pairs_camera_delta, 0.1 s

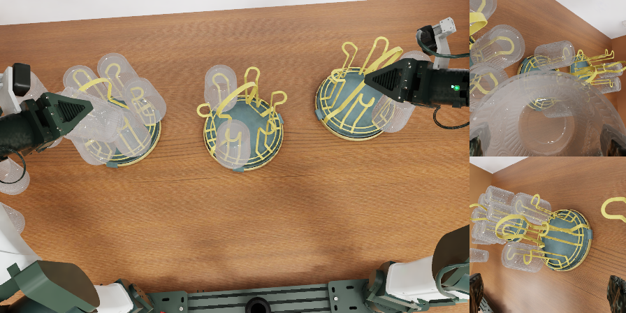R 259 -130 691, -72 -19 67, 68 -1 73, 84. L -268 -71 660, 61 -35 71, 68 -23 -70, 76. Camera 903, -2 -34 -94

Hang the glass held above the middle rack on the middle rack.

R: position x=-30 y=+2 z=-22 rotation rx=-2.7 ry=-8.5 rz=+3.7 grip=+1 | L: position x=+48 y=-10 z=-22 rotation rx=+0.8 ry=+10.7 rz=-4.8 grip=-41
